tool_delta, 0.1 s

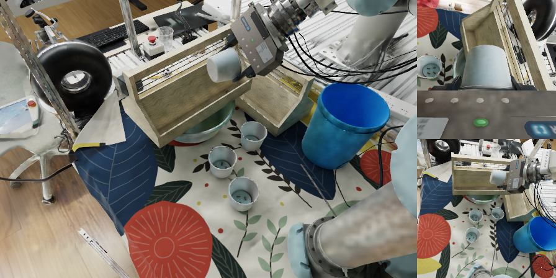R 60 430 583, -68 73 -3, -43 -37 82, 80. Camera 705, 1 79 61, 100 -1 0

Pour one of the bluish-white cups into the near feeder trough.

R511493486506478503459
